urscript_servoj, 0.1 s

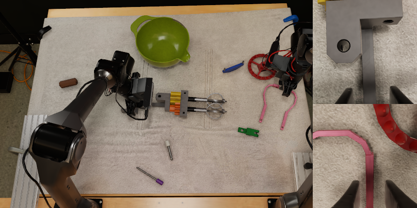R joints -7 114 -83 63 0 -74, 401 -342 31, 2 0 -100, 92 -38 2, 22. L joints -14 109 -70 53 24 78, 349 119 28, -4 -42 -91, -100 9 1, 31. Camera -33 17 968, 37 6 -93, 0 -100 -7
servoj([-0.1154, 1.9871, -1.4508, 1.0954, 0.0071, -1.2984]) # right
rq_move(198) # right
servoj([-0.2515, 1.8964, -1.2202, 0.9197, 0.4212, 1.3619]) # left
rq_move(175) # left

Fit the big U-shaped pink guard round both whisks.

servoj([-0.1177, 1.9999, -1.4200, 1.0517, 0.0071, -1.2995]) # right
rq_move(200) # right
servoj([-0.2665, 1.9095, -1.2146, 0.8893, 0.4191, 1.3443]) # left
rq_move(174) # left
